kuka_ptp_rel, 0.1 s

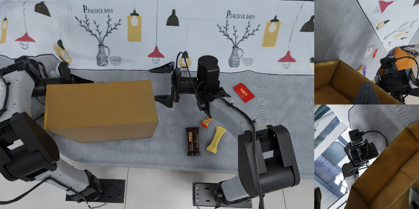R joints 16 100 54 23 -69 113, 347 30 187, 7 99 -14, -70 -5 -71, 93. L joints 28 106 81 -72 61 -12, 353 254 164, 36 -80 -48, 49 -27 82, 0. Camera 52 8 806, 34 1 -94, 4 -100 0

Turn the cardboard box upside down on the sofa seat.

R: GRIP(93.2)
L: PTP_REL {A1 0.06, A2 0.15, A3 0.20, A4 -0.41, A5 0.06, A6 0.14}
